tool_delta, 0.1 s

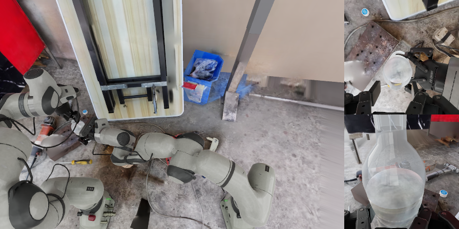R -534 1053 522, -84 43 35, 38 0 92, 64. L -527 914 520, 0 100 0, 96 0 -27, 55. Camera 1240, -1 86 51, 100 1 0

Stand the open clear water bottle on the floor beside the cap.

R500500500500500500460 L501499509500500500501
